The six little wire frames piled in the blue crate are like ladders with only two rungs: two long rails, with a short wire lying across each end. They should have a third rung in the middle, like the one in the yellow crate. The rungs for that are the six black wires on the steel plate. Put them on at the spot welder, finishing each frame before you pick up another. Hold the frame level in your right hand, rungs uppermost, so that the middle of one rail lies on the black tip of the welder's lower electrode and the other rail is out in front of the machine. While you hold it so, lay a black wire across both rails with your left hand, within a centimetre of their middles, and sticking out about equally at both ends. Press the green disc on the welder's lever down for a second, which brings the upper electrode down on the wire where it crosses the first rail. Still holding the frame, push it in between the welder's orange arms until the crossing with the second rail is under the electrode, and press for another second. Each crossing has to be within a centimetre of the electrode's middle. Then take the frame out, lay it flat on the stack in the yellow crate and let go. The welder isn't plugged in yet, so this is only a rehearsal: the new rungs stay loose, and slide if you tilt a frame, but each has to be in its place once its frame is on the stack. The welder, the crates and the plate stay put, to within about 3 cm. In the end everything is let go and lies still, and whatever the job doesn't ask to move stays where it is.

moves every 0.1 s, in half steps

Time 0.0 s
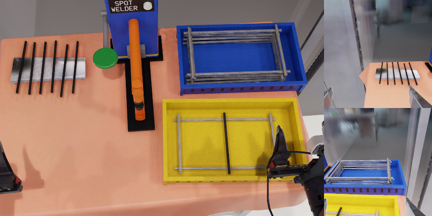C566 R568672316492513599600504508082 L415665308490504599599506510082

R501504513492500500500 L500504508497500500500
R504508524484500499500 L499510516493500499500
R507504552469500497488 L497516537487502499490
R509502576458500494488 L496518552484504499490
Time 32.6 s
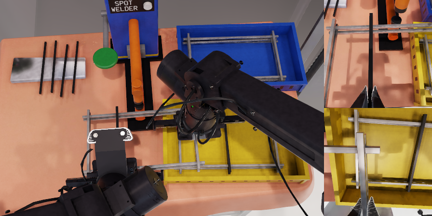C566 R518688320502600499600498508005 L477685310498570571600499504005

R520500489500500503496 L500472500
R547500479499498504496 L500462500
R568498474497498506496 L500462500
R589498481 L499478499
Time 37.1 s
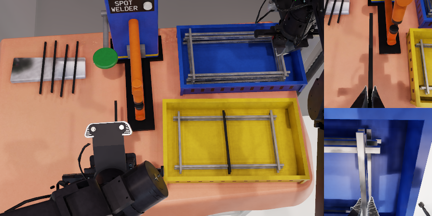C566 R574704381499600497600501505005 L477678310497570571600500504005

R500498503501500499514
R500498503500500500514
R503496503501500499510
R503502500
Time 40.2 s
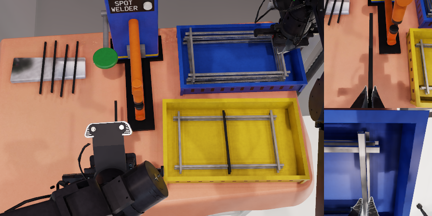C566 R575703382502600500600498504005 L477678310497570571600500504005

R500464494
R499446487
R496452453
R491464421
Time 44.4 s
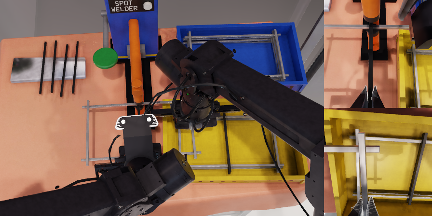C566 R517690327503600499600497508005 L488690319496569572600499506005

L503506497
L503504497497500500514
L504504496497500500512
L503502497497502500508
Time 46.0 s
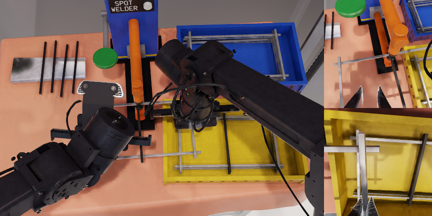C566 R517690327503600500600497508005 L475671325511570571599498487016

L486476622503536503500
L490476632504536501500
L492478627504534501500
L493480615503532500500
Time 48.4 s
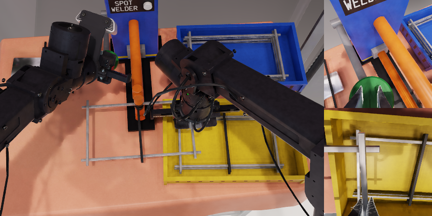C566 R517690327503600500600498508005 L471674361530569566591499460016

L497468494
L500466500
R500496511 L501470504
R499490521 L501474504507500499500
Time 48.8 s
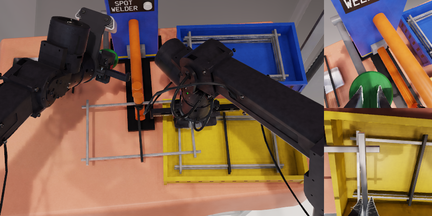C566 R517690328503600500600497508005 L471672360529572563591499459016

R497488548 L501476504507500499500
R496486569 L501476507507500499500
R496490581 L501478507507500499500
R496490581 L500478506507500499500
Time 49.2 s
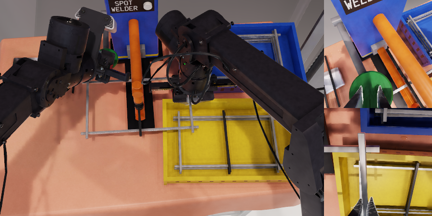C566 R516688342503600500600497507005 L471672360529572563591499459016

R496492578 L500480506507500499500
R496494575 L500484506
R497496554 L501488507
R499498533 L503488506
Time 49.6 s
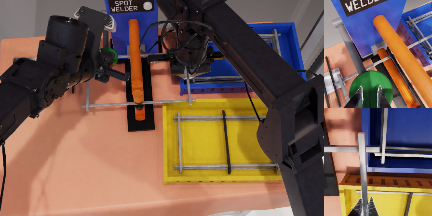C566 R515688356503600500600497507005 L471671360529571564591499459016

R497496508 L503490506
L503490506
R499496499 L501492504
R497498500 L500494503
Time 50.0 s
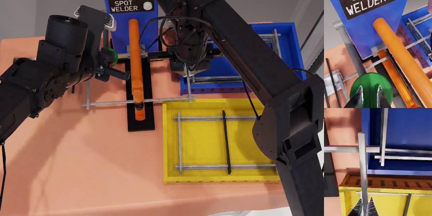C566 R515688357503600499600497508005 L471670360530570565591499459016

L501496501
hold
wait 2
R499508499
R497516500
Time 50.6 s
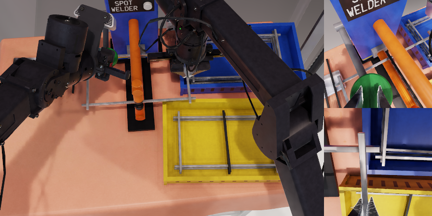C566 R515689357503600499600497508005 L471670360530570565591499459016

R497516500 L500512500
R497510503 L500528500
R497502503 L500538500
R500496503 L500542500
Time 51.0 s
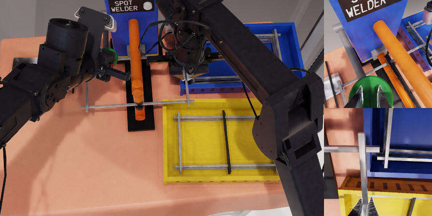C566 R514691357502600498600498508005 L471671361531567567591499459016

R500496503 L499538496
R500496503 L497536492492500503500
R500496503 L496532490490500504500
R500496503 L496532490490500504500
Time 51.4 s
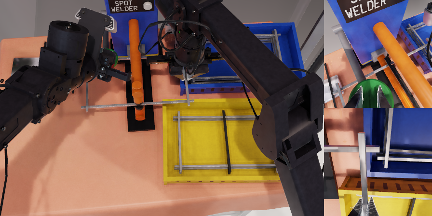C566 R514691357502600498600498508005 L472672362531566568591499459016

R501496501 L494532489490500504500
L494530489492500503500
L496526490492500503500
L496522490492500503500
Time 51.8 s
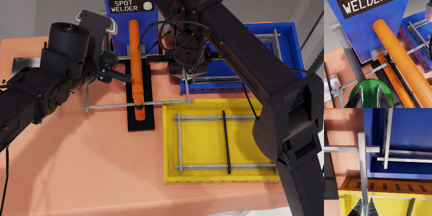C566 R514691357502600499600498509005 L472674362531567568591499459016

L496516490494498503500
L496514493494498503500
L496514493494500503500
L499512493
L499490493
L497468494
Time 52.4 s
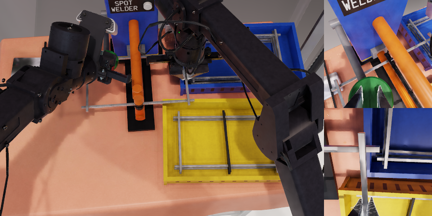C566 R514691357502600499600498509005 L471674361530568566591499459016

L499464496
L501462504
R500496486 L487462507508498497500
R503490472 L472462509511496494500
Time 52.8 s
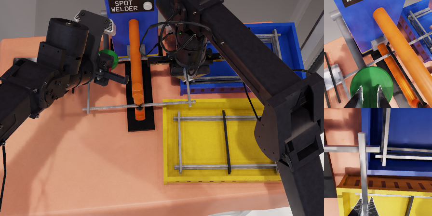C566 R515690355503600498600497509005 L469673358529573562591499459016

R501490439 L438462506511490494500
R500494415 L412460506513486496500
R498498402 L400472507513482499500
R498500402 L404476514517482497500
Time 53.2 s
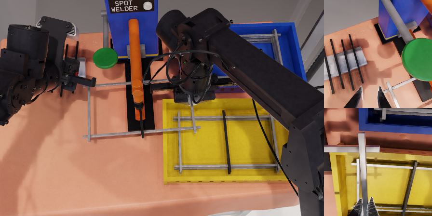C566 R517689337504600498599496510005 L450675355520576561595499470016

R503502401 L417492524521480496500
R504502400 L425506533523478494500
R524504419 L438522540523476497500
R544506442 L446532548523476497500
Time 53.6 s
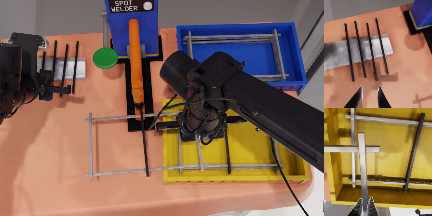C566 R519688320503600499599497510005 L436684354513577563598498482016

R578506479 L451540550524474499500
R600508501 L449540551525474497500
R613510514 L461516551525478497500
R613510514 L470494550525484497500
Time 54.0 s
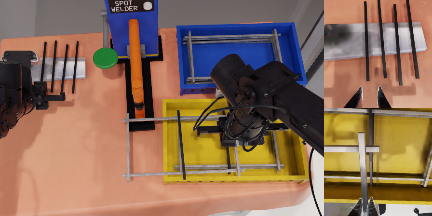C566 R538689317503600500600497506005 L427701356503577563600499496016

R606518518 L486470545525492500500
R600526524500496500496 L496462541523496500500
R584542532499500501496 L499456538523498500500
R571550539500504503496 L500456537521498499500
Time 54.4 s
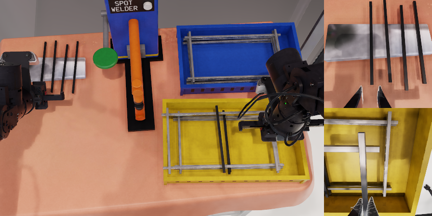C566 R559692321503600500600497504005 L425703357501576565600499499016

R547546532 L500456537521498499500
R528536525500500503496 L500456537521498499500
R509520514 L500462531518500499500
R500512506 L500474520513500501500
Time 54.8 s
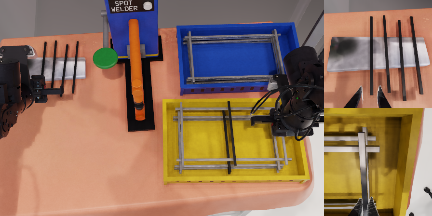C566 R567699326503600501600497502005 L425699360501572570600499500016

R496508499 L501484510507500501500
R496508499 L499492504
R496506499 L500494503
R497504500
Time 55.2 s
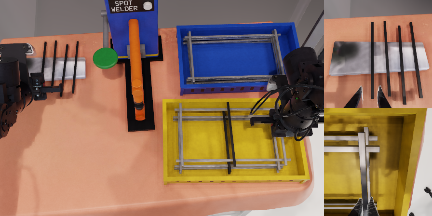C566 R567699326502600500600498502005 L425698361501570571600499500016

hold
hold
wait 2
R499506501
R499512501
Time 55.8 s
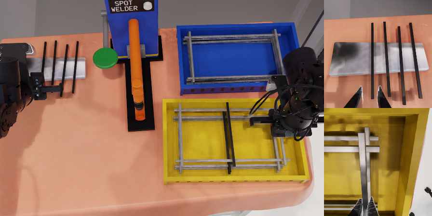C566 R566700326502600500600498502005 L425698361501570572600499500016

R500524500
R500532497499500499496
R501534499
R501530501
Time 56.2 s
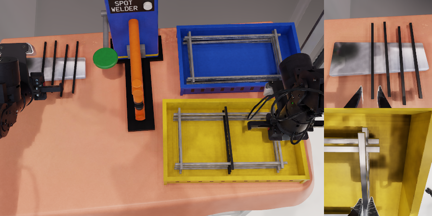C566 R566705326502600499600498503005 L425698361501570572600499500016

R501522501
R501516501
R501508499
hold
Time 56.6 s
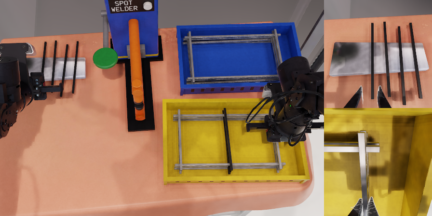C566 R566708326502600499600498503005 L425698361501570572600499500016

R503500497500502497518
R501498499500502497518
R503498497500500497513
hold
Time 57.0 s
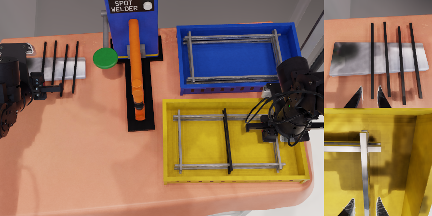C566 R566708326502600500600498503022 L425698361501570572600499500016

hold
hold
hold
hold
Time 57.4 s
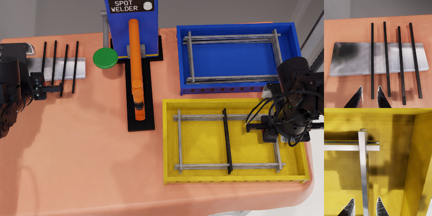C566 R566708326502600499600498503022 L425698361501570572600499500016

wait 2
R500484500
R499468501
R499438507
R501418510
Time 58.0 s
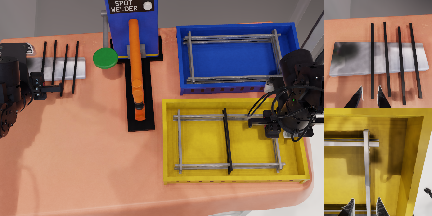C566 R566700327503600500600497503022 L425698361501570572600499500016

R509434540
R517462568
R526486602
R527494620499496501500
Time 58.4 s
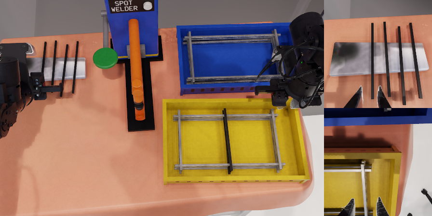C566 R569692343503600500600497502022 L425698361501570572600499500016

R529496630
R529496630
R529496622
R524496612
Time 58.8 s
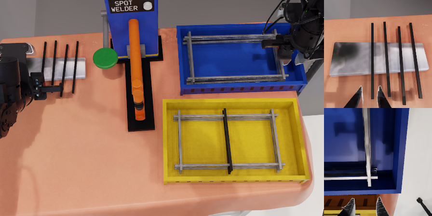C566 R575691370503600502600497502022 L425698361501570572600499500016

R517498576496496501500
R510502544494496503500
R503500514494498503500
hold
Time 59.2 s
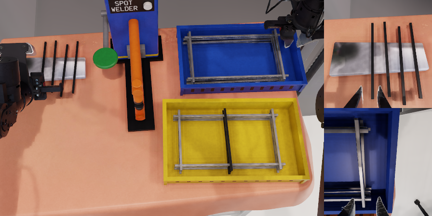C566 R577691379503600500600497503022 L425698361501570572600499500016

hold
hold
hold
hold
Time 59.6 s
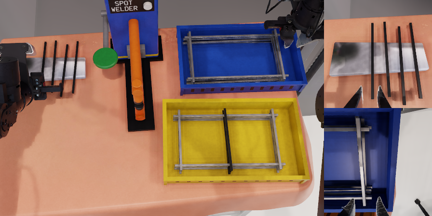C566 R577691378502600499600498504022 L425698361501570572600499500016

hold
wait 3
R499508501 L500508506
R496514504 L500516508
R487530513 L499536521
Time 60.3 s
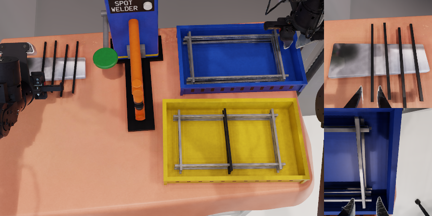C566 R577693379502600499600498504022 L425699363501569572600499500016

R482544518 L497554528
R483550517 L499556527
R489548511 L500552523
R496536507 L500540514
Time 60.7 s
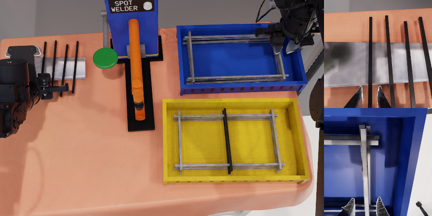C566 R575702381502600498600498505022 L425709367500570571600499501016

R499526507 L500536506
R499514507 L500526503
R499510504 L500524497
R499508501 L499514496
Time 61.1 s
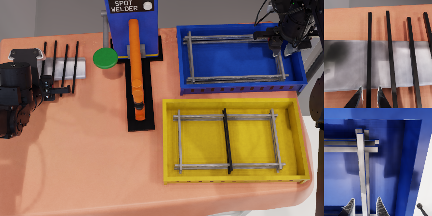C566 R575705381502600499600498505022 L425713368500569572600499501016

R500506500 L499510496
R500502503501500499478 L501506496499502499485
R500498503501500499478 L501506496499502499485
R500496503501500499491 L501506496
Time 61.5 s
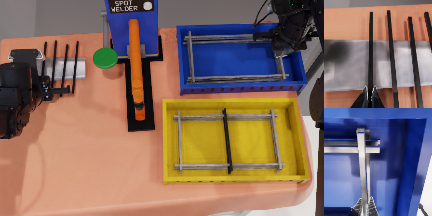C566 R574706381501600499600499505005 L425713368500569572600499501005

L500506497
L500506494
L500506494
L500506497
L500506497
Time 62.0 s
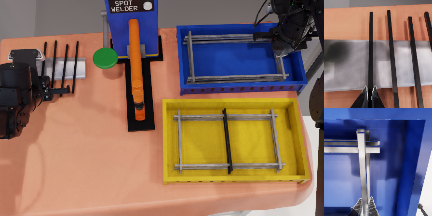C566 R574706381502600499600498505005 L425713368500569573600499501005

L500506497
L500506497
L500504497
L500504497
L500504497
L500504497
L500504497
L500504497
L500504497
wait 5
R500494500 L500496500
R500490500 L500490500
R497464497 L501472499
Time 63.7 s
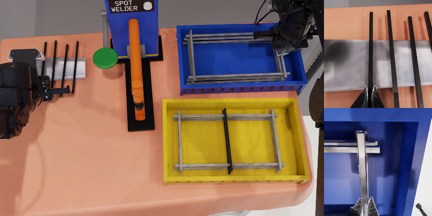C566 R575705382503600499600497504005 L425713368500569572600499500005

R497440494 L501452499
R494442463 L507428490
R491458432 L516408487508498500497
R486472401499498501496 L531408460508498500497
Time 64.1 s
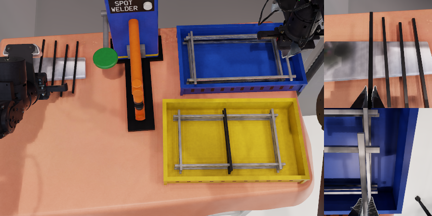C566 R574695372503600496600497505005 L427702363501571570600499499005

R481476386506496503496 L544422433504496499497
R480482373506496503496 L546426419504494499497
R481486374507498501496 L548422418504492499497
R480488373506498503496 L552424416504492499497
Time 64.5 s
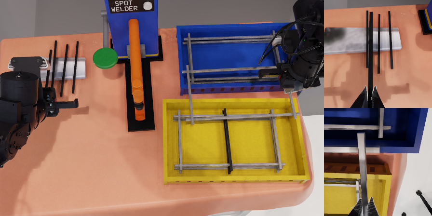C566 R571691346503600497600497507005 L437689346501571570600499500005

R480490370 L553430415504492499497
R457490378 L561444414504492499497
R435492387503498503496 L566456414504490499497
R397494423 L576472418504490499497
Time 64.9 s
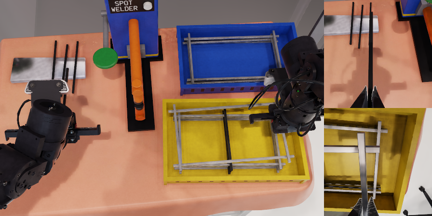C566 R561688323503600500600497509005 L451681328500571570600500500005

R375498452 L582484423504490499497
R361502483 L586498433504490496497
R360502502500506503496 L589504442507490496497
R364502509500508503496 L579508455508490494497
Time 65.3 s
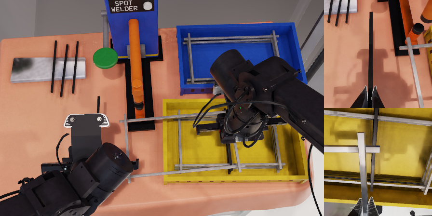C566 R535688319502600500599498511005 L468684314499573569600502500005

R371502507499506501496 L568504466508490494497
R409502503 L545496483508490494497
R443502500 L531492491508492494497
R479502499 L514486503508494494497
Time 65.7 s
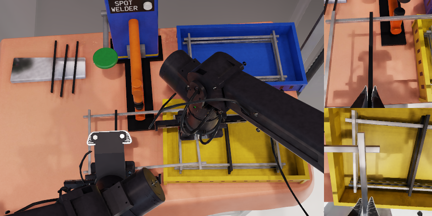C566 R518688320502600500600498509005 L476687309497572569600501503005

R493504499 L507484507508496494497
L503484508507496496497
L504482510507496496497
L503482508507496496497
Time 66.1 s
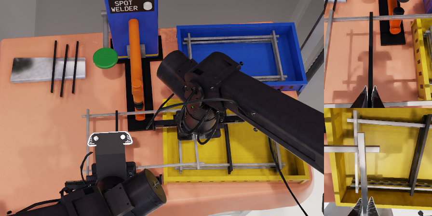C566 R518688320502600500600498508005 L477687309497572570600501503005

L503482508507496496497
L503486506506498497497
L504490504
L503494503
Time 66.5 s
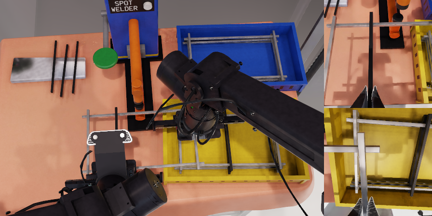C566 R518688320502600500600498508005 L477685309497570571600500504005

L501496501
hold
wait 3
R499500513 L511504508
R496500527 L521510518
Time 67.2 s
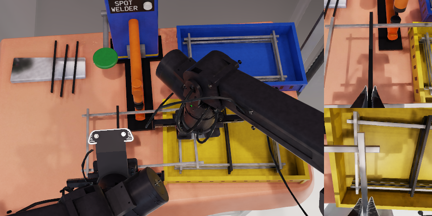C566 R517688322502600500600498508005 L478685310498570572600499504005

R494498534499498501496 L538518532501498499497
R496498533 L548522539
R499502518 L550518535
R500506506 L541514527
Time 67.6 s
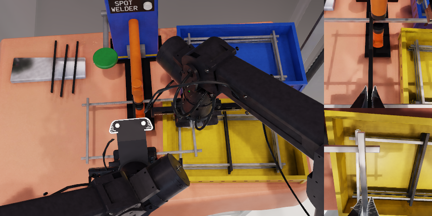C566 R517689327502600499600498508005 L487688317497569572600498506005

R500512500 L523514514
R499520501 L507516504
R499514501 L500514500
R499506501 L500514500
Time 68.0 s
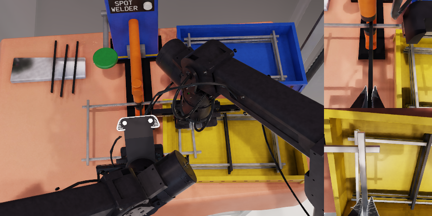C566 R517691327502600499600498508005 L489689318498569573600497506005

L497512500
L496510499
L497508497497500503514
L497508497497500503512
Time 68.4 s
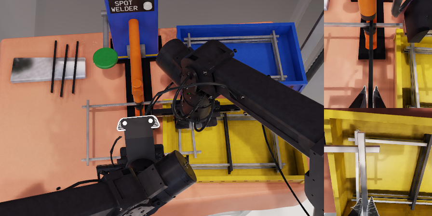C566 R517691327502600499600498508005 L489690318497569573600498506011

L497506497497500503507
L497504497
L499504499
hold
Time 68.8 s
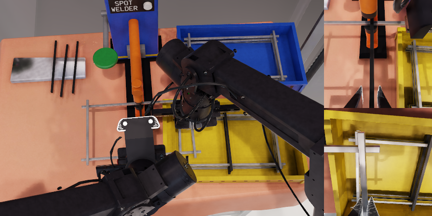C566 R517691327502600499600499509005 L489691318496569572600499506016

hold
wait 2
L500484500
L500468500
L473448496500508500500
